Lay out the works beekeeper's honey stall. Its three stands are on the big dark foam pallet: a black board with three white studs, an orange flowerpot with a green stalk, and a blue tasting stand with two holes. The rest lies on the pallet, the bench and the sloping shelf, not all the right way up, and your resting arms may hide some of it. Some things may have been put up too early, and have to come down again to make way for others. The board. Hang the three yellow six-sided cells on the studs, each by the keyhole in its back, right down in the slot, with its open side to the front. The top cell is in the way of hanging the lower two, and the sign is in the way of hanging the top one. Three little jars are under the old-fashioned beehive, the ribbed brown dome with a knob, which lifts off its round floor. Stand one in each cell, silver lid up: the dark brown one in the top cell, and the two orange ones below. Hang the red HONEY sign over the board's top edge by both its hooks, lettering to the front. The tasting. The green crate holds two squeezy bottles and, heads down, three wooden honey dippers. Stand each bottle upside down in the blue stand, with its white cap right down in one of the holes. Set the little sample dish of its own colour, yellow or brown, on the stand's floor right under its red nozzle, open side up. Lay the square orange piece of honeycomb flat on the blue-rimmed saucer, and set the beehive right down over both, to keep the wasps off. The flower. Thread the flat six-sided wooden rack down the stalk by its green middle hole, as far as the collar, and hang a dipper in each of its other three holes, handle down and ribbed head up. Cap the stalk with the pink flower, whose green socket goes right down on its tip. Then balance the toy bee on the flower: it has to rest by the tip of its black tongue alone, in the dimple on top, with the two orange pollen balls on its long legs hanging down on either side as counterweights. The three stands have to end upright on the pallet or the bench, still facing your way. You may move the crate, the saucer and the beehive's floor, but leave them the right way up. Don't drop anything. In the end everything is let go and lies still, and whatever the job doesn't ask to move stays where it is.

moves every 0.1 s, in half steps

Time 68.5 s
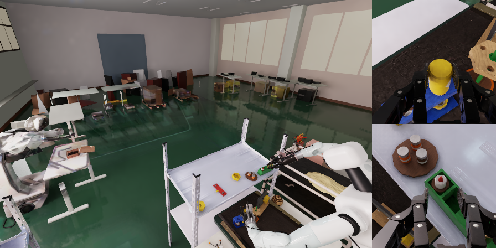C525 R683758581423561520517489598039e788674519 L625816517514549586599499485031e628730395

L502490489
L502498489
L501504494
L500506496
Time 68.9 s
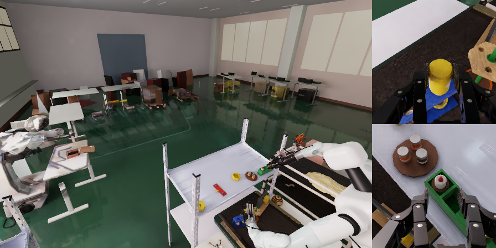C525 R683758581423561520517489598039e788674519 L625815516513549586599499485031e627729393

L502506497
L504504498
L506504499
L504504498
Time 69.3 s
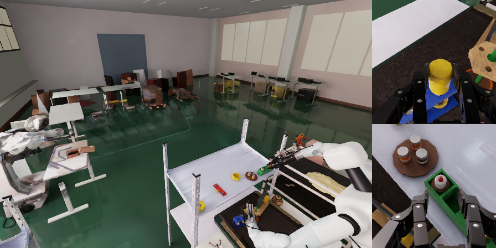C525 R683758581423561520517489598039e788674519 L625815516513549586599499485031e627729393

L504504498
hold
hold
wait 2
L504502505504498498490
